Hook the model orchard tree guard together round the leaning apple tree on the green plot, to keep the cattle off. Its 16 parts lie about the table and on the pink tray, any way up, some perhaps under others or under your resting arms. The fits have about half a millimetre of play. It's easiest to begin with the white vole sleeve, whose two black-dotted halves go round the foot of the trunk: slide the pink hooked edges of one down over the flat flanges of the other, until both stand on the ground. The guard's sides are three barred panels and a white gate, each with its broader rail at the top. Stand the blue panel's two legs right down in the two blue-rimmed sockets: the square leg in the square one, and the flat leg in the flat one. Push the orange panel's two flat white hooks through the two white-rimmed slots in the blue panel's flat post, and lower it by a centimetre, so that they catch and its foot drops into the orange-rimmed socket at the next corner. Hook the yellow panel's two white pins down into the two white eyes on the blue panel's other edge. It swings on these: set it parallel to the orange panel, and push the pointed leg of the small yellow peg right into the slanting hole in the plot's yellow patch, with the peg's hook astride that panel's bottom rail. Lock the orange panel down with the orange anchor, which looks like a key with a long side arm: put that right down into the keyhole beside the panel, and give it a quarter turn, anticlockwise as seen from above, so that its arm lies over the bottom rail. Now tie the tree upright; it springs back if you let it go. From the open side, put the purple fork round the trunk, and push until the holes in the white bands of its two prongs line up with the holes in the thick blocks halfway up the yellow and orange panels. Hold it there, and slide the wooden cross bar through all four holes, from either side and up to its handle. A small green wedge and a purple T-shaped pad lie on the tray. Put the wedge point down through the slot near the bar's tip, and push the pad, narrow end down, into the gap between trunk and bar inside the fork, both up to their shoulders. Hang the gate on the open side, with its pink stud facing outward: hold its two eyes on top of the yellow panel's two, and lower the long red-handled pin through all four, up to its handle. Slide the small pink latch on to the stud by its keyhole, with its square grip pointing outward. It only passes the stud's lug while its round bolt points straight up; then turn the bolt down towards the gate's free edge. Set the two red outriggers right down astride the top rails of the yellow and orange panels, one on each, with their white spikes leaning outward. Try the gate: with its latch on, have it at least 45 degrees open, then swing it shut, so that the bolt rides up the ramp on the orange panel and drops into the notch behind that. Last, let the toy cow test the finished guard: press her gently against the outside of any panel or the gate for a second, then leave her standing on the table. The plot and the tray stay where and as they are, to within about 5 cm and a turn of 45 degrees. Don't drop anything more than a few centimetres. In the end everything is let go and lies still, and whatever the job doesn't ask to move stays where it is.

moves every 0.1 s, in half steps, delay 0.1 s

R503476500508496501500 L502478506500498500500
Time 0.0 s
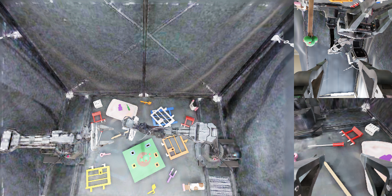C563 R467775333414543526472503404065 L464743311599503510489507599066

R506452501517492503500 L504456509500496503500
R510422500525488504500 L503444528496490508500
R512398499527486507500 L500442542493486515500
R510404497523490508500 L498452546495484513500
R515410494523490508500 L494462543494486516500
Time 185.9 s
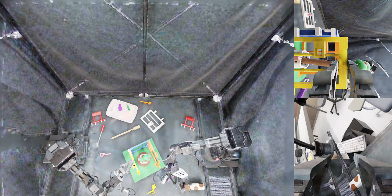C563 R554759240515552416547421459040 L492761279574501567500400501018

L500514500
L500514500
L500516500
L500514500
L498516501
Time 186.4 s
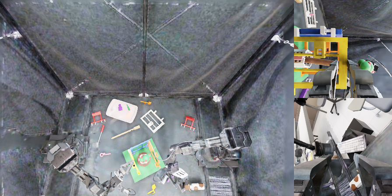C563 R554759240515552416547421459040 L492764279575501567500400501018

L498516501
L498514501
L498512501
L498512501
L498512501
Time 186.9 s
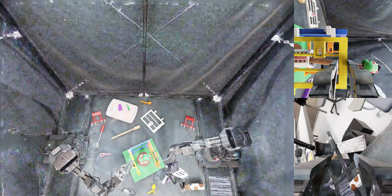C563 R554759240515552416547421459040 L492766279575500567499400501018

L498512501
L500500500500500500490
hold
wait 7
L498502501500500500523
L500502500500500500523
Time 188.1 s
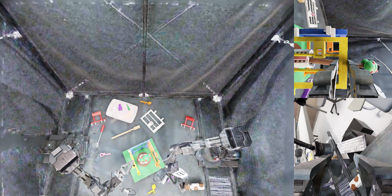C563 R554759240515552416547421459040 L492766279575500566499400501022

L500502500500500500518
hold
hold
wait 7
R482516496513500498500 L482500486
R466534490528500497500 L465500468
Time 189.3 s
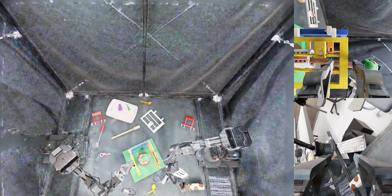C563 R553760240515554417546422457040 L491767279574500567499400501039

R454542484535500497500 L448492451497500502500
R452542481536498499500 L439484438494502502500
R460534485530498501500 L448478448494500502500
R454538484532500504490 L453472455481498504500
R443542479537502508490 L453474458469496508500
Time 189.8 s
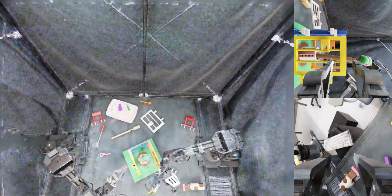C563 R544768238516571432544433440038 L481766271573502568501400502039

R460530482529500506494 L466476466473498507500
R463528482525500507500 L468484466473500507500
R460526485525502507500 L472488468473498510500
R458528486525502507500 L473486465471500508500
R472516485519500506500 L480488472479502505500
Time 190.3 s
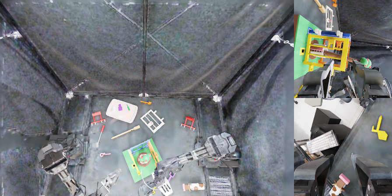C563 R535776235513585449544449426031 L473764266570520569507402520039

R477514489516500506500 L484490474483502504500
R479512491515500507500 L486490473483502504500
R480510492513500505500 L486488473483504504500
R483508493511500505500 L487488475485504503500
R484506492511500505500 L489488474485504503500
